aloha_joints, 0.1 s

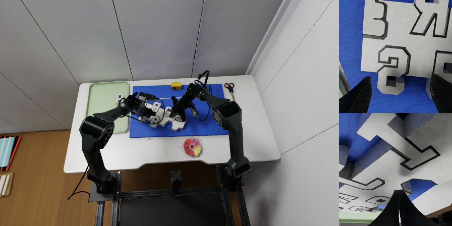R joints 22 127 -86 38 60 74, 340 -33 73, -17 51 -84, -95 -31 0, 0. L joints -27 108 -65 6 36 -13, 358 130 88, 27 -8 -96, -33 -94 -1, 61. Camera -169 14 1057, 47 -3 -88, -6 -100 0
[-0.476, 1.879, -1.140, 0.106, 0.621, -0.231, 0.62, 0.385, 2.213, -1.501, 0.663, 1.040, 1.283, 0.00]

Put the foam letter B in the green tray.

[-0.564, 1.867, -1.124, 0.102, 0.651, -0.256, 0.62, 0.385, 2.213, -1.501, 0.663, 1.040, 1.283, 0.00]
